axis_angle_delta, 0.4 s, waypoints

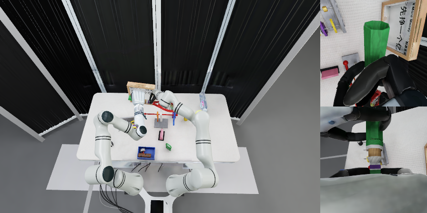R 523 61 284, -23 74 -63, 95 4 -30, 19, tips -14 99 104, -32 119 134, -29 87 77, -41 86 60, -60 81 54. L 526 135 305, 41 -4 -91, 91 -10 41, 31, tips 17 94 113, 42 119 139, 36 84 80, 49 85 63, 64 81 53. Camera -173 -37 1255, 56 2 -83, 3 -100 -1

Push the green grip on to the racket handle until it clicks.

right position: 0.1 0.0 0.1; rotation: 0.12 -0.99 -0.10 0.1; gripper: 0.0; thumb: 0.0 0.0 0.1; index: 0.0 0.0 0.0
left position: -0.2 -2.0 -0.6; rotation: -0.37 0.34 -0.87 0.4; gripper: 0.0; thumb: 0.0 0.0 0.0; index: 0.0 -0.1 0.0; little: 0.0 0.0 0.0
